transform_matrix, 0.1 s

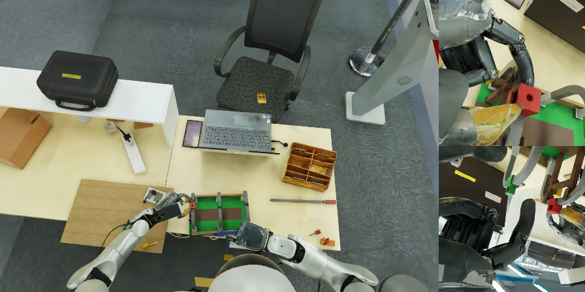R 266 -14 202, 26 53 -81, 12 82 57, 41, tips 26 105 128, 18 151 137, 2 107 74, -19 110 78, -39 109 74. L 389 160 171, -12 -87 -47, -99 9 10, 20, tips 56 -117 111, 58 -146 129, 28 -105 68, 7 -114 72, -12 -119 68. Camera 74 43 1320, 46 1 -89, 5 -100 1
right matrix: -0.958 0.118 0.261 0.266 0.243 0.815 0.526 -0.014 -0.150 0.567 -0.810 0.202; gripper: 0.041; thumb: 0.026 0.105 0.128; index: 0.018 0.151 0.137; middle: 0.002 0.107 0.074; ring: -0.019 0.110 0.078; little: -0.039 0.109 0.074
left matrix: 0.049 -0.991 -0.124 0.389 -0.479 0.086 -0.874 0.160 0.877 0.102 -0.470 0.171; gripper: 0.020; thumb: 0.056 -0.117 0.111; index: 0.058 -0.146 0.129; middle: 0.028 -0.105 0.068; ring: 0.007 -0.114 0.072; little: -0.012 -0.119 0.068

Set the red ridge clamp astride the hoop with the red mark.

right matrix: -0.958 0.118 0.261 0.266 0.244 0.815 0.526 -0.014 -0.151 0.567 -0.809 0.202; gripper: 0.039
left matrix: 0.049 -0.991 -0.125 0.389 -0.479 0.086 -0.874 0.160 0.877 0.102 -0.470 0.170; gripper: 0.038; thumb: 0.055 -0.111 0.115; index: 0.059 -0.149 0.129
